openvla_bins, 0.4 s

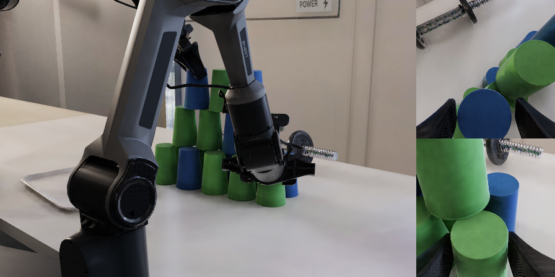R 122 66 918, 21 24 95, 97 5 -23, 49. L -25 -142 1005, 55 77 32, 25 21 -94, 54. Camera 321, 0 -98 -21

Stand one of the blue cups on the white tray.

128 128 128 128 128 128 114 128 126 127 127 128 128 101
